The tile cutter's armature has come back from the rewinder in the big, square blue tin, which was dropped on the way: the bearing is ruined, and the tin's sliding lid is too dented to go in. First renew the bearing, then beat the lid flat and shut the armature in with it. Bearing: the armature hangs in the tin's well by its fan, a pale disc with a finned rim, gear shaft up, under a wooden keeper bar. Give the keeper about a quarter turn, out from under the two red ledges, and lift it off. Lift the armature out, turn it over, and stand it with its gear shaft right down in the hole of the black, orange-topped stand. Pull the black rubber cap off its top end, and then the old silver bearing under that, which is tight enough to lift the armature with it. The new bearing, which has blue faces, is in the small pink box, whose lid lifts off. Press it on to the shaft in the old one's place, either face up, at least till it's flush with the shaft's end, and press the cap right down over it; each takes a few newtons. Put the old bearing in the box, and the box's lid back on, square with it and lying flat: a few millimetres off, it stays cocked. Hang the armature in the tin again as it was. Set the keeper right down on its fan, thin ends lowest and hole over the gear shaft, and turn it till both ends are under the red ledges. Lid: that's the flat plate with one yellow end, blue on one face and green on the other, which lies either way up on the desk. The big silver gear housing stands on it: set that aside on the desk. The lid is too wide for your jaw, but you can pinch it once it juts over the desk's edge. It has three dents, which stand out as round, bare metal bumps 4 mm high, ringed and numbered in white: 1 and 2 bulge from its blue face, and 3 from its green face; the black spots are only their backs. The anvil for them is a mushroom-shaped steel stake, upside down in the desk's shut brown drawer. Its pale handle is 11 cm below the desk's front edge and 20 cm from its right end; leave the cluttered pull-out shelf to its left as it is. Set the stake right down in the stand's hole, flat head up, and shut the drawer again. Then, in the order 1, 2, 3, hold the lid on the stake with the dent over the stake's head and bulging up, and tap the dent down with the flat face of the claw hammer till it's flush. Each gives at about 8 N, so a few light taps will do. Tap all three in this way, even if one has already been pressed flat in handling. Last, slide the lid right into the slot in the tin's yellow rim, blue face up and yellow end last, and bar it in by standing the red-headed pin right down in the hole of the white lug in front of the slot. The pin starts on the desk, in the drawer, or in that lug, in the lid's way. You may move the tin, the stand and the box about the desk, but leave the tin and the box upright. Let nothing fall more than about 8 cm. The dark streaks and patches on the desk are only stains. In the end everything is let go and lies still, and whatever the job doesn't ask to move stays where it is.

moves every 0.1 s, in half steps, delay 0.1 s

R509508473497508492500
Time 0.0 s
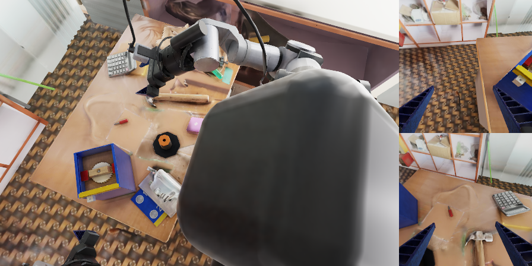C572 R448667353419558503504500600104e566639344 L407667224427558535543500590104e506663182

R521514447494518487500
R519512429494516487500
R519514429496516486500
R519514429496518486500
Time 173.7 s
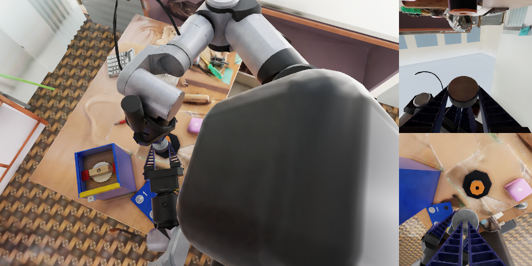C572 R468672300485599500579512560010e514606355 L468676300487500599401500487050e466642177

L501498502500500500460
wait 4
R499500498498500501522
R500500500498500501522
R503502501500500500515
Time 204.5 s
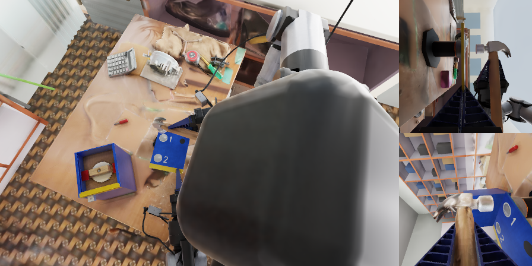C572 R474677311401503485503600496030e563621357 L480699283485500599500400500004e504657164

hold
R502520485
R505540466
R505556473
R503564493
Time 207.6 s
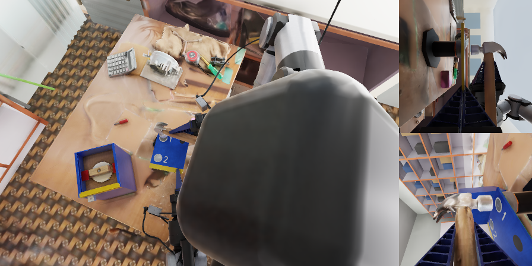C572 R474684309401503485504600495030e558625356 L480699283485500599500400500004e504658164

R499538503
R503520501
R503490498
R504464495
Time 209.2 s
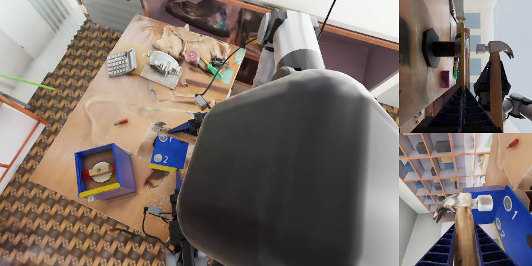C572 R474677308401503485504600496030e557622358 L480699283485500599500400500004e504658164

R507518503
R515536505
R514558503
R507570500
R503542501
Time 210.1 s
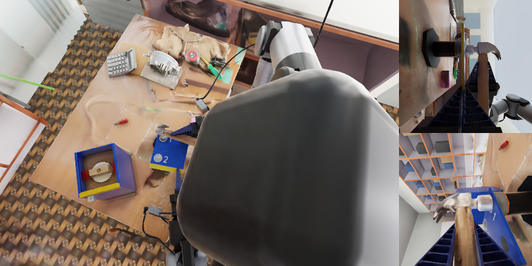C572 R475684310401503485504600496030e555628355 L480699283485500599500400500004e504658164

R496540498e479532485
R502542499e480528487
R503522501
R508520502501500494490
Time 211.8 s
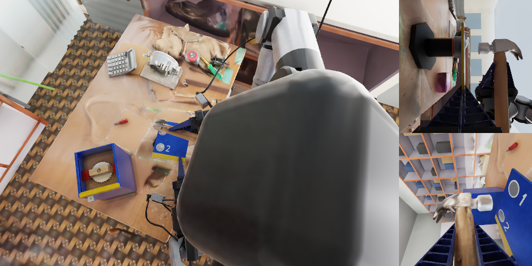C572 R475677309401503485504600497030e556620359 L482699296485500599500400500004e505661173

L511502547
R504520491 L508500528
R508538483 L504500510
R507554489
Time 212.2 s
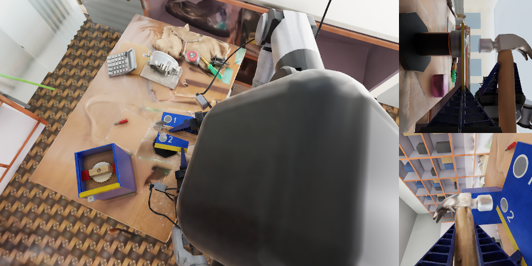C572 R475681308401504485504600496030e555623358 L484699302485500599500400500004e505662178

R502562499
R501540502
R503520501
R509490506
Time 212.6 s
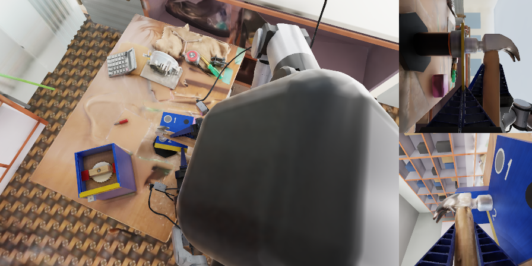C572 R475686307401500485501600496030e555628355 L484699302485500599500400500004e505662178

R514462508
R510496505
R501542497
R502540499
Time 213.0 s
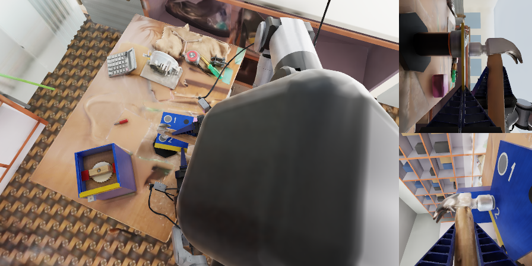C572 R476686308401501485502600496030e555626356 L484699302485500599500400500004e505662178

R501520502
R500490507
R497462511
R498496508
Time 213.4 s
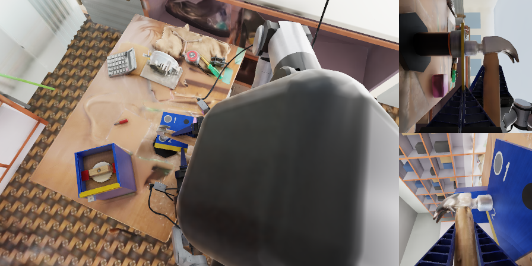C572 R476684309401504485505600497030e555628355 L484699302485500599500400500004e505662178

R497536499
R500538500
R501520502
R504518502
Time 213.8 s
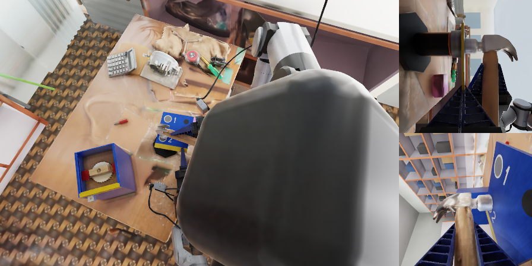C572 R475686309401500485501600496030e555628355 L484699302485500599500400500004e505662178

R504498502
R504484502
R504476502
R500472500
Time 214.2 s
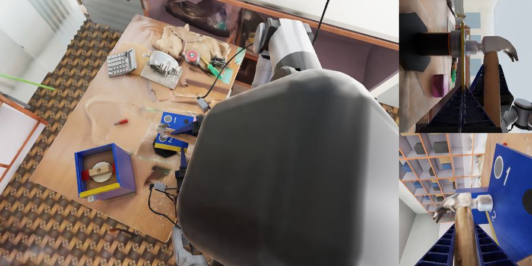C572 R476684309401504485504600497030e555625357 L484699302485500599500400500004e505662178

R499476498
R499482498
R498484501
R498486501 Le489498497
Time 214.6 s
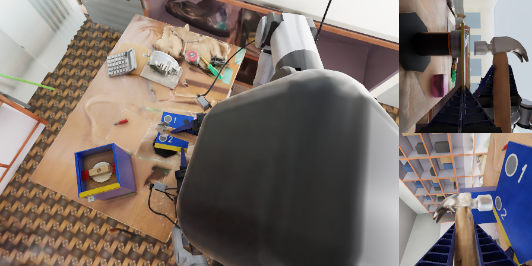C572 R476680309401504485504600496030e556622358 L484699302485500599500400500004e505662178

R498486501 Le489498497
R498484501
R498488501
R497494499
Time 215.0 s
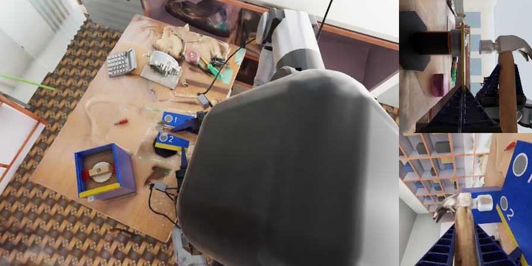C572 R476677309401504485504600496030e556620359 L484699302485500599500400500004e504662178

hold
hold
hold
hold
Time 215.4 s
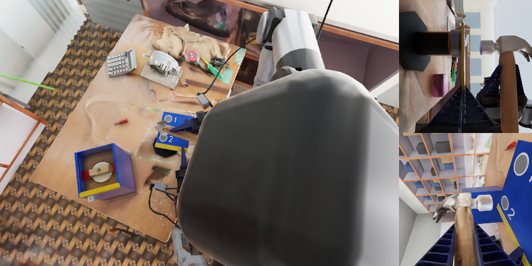C572 R476677309401504485504600496030e556620359 L484699302485500599500400500004e504662178

hold
R494494525499506503490 L493486474
R489490547498510501490 L484472448
R487490558500512500490 L483460440
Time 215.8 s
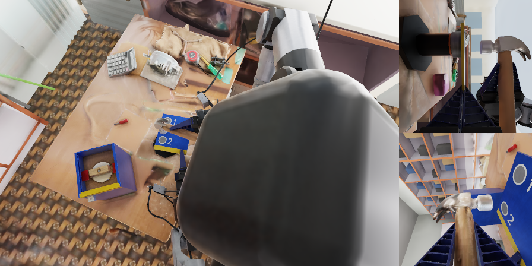C572 R475677314401503488504600496030e556619359 L482698296485502599500400502004e503660173

R491492534501508502490 L493466469
R491490534501508502490 L489468471
R490492549500510500490 L480462456504502500497
R487488558500512500490 L472458444503504501497
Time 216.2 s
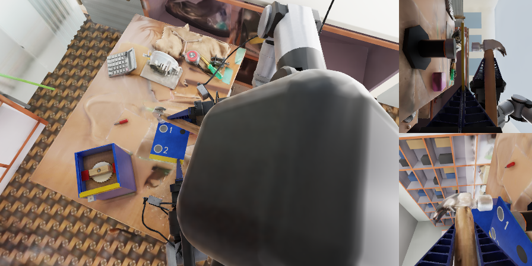C572 R473675323400503495504600496030e557616360 L479692287485501599500400501004e500656163

R491492534500508500490 L484468470
R489490540501508502490 L491452482504510502497
R487488558498512501490 L495434477503516501497
R487486558501512502490 L492440479503514501497
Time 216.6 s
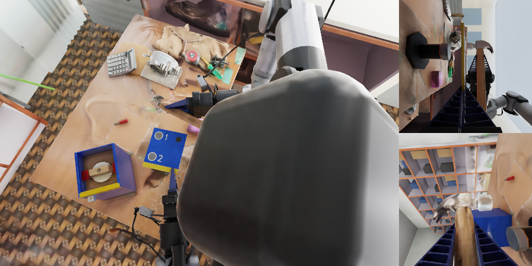C572 R471673333400504503504600495030e557613361 L475684279492502600500400502004e495651155

R493492526501506502490 L501466494501508547497
R497498507 L507484503498504591497
L502490503499500600497
L500490504499500600497
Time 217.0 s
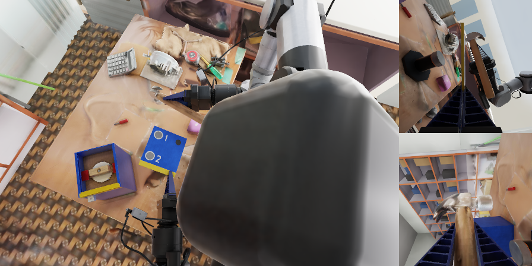C572 R470673336400503505503600496030e557611362 L476681278495501600560420504004e495648152

L499492503499500600497
L499490503499500600497
L502490503499500600497e532510501
L502490503497500601497e533510503
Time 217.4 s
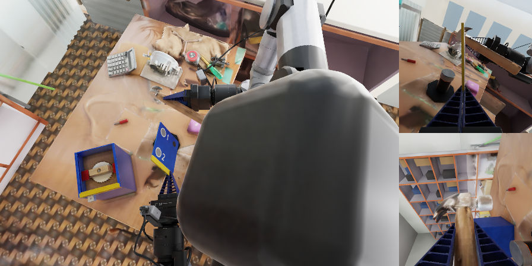C572 R470672336400503505503600496030e557611362 L475681278495501600597476505004e501650152

L502490503496500599497
L499490503499500600497
L499490503499500600497
L498494501498500598497
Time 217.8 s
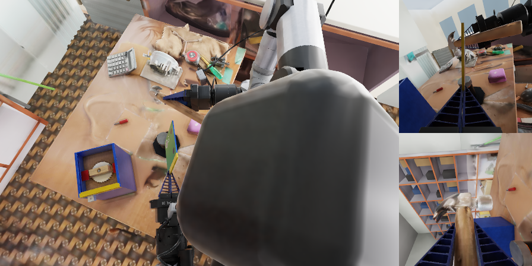C572 R470672336400503505503600496030e557612362 L476681279495501600586552503004e510653154

L500496500497500601497
L498496501497500601497
L498496501498498598497
L498496501497498601497
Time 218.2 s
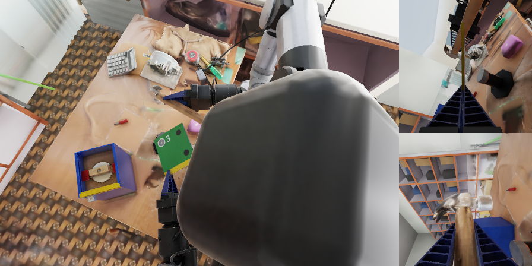C572 R470672336400503506503600496030e557612362 L476680279496501600524597500004e518656159

R505504478500496500490 L498524515499500555497e515516535
R508508457500490500490 L496548528501500509497e493520545
R510510459499490498490e490510499 L500542526
R512512459501490497490 L502540529
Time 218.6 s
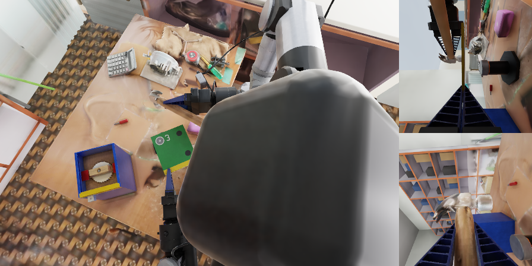C572 R471673330400503501503600495030e556613361 L475688282495501600500600499004e521660167

R511510450500488500490 L499550536
R510508459500490500490 L497542530
R509512461502492499490 L499528513
R511512458501490497490 L499520506e481502507
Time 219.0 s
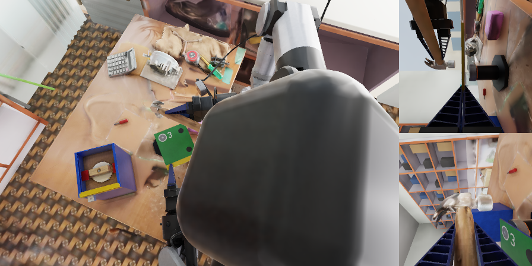C572 R472675321400502493503600496030e555616361 L475697287495501600500600499004e519662175

R511512458499490498490 L499516503e480502503
R508506476 L504510502
R509506480500496500490 L504502502
R508506479502494499490 L502500503
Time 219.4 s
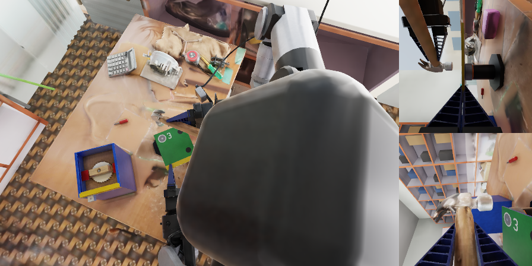C572 R473676316401502490503600496030e554618360 L475699287495500600500600500004e517662175

R508508479 L502500503
R506506482499496498490 L504500502
R506504482 L504500502
R506504482499496498490 Le490498495
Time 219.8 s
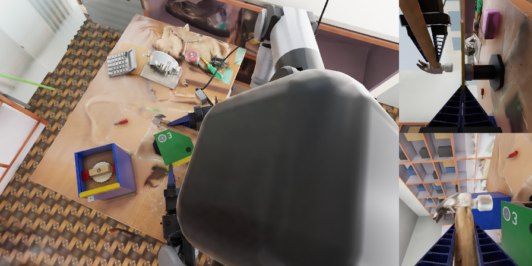C572 R474677313401503487503600496030e554619360 L475699288495500600500600500004e517662175

R507504481 Le489498493
R507506484502496499490
R506504487
R505504492
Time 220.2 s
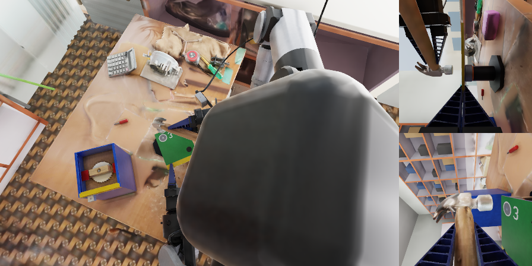C572 R474677311401503486503600497030e554620359 L475699288495500600500600500004e516662175

R504502495
R504502495
R505502497
R505502497
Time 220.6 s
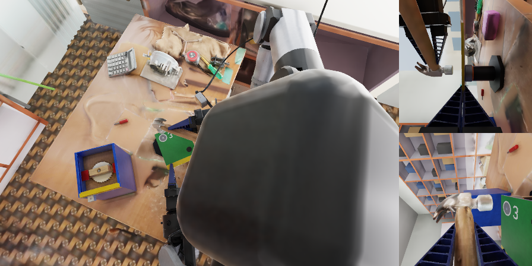C572 R474677310401503485503600497030e554620359 L475699288495500600500600500004e516662175

R503502498
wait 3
R503520489
R508538479
R507554484
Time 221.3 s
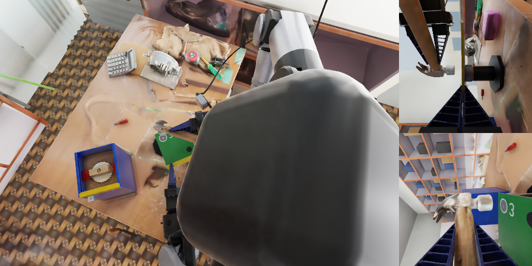C572 R475681308401503485504600496030e554623358 L475699288495500600500600500004e516662175

R502564499
R499540503
R502520503
R509490506
